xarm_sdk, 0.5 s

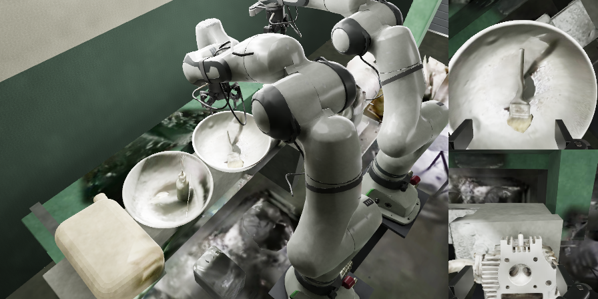R 654 -455 261, -19 -5 -98, 4 -100 4, 88. L 574 -16 216, -11 -9 -99, -57 -81 14, 88. Camera -53 671 1070, 44 -48 -76, -74 -67 0
right.set_servo_cartesian([653.8, -455.2, 261.2, 177.4, 10.9, 1.7])
right.set_gripper_position(847)
left.set_servo_cartesian([573.7, -16.1, 216.0, 172.1, 1.9, -35.5])
left.set_gripper_position(846)

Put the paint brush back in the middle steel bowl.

finish()
